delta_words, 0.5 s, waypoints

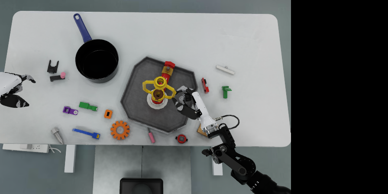R 97 879 222, -91 -28 29, 30 3 95, 10, tips -54 122 195, -56 171 188, -64 128 153, -84 130 144, -104 131 134. L -392 847 226, 64 76 -12, 19 0 98, 67, tips 39 109 194, 39 196 189, 56 131 159, 76 135 150, 96 137 141. Camera 993, 0 97 24, 100 0 0

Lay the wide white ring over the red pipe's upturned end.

R down 15 tipaway 0 close 10t500500500i500499500 L right 0 tipaway 0 open 4t500501500i500500500
